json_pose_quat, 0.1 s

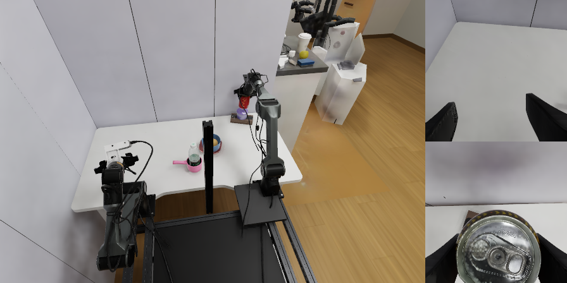R 566 -326 202, 51 -2 -86, -4 -100 0, 66. L 102 355 258, 83 19 -53, 24 -97 2, 73. Camera -554 60 963, 70 -11 -70, -16 -99 0
{"right": {"position": [0.566, -0.326, 0.202], "rotation": [0.006, 0.964, -0.017, 0.266], "gripper": 0.066}, "left": {"position": [0.102, 0.355, 0.258], "rotation": [0.048, -0.868, -0.111, -0.481], "gripper": 0.073}}

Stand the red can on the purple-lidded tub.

{"right": {"position": [0.571, -0.324, 0.179], "rotation": [0.003, 0.967, -0.013, 0.256], "gripper": 0.025}}
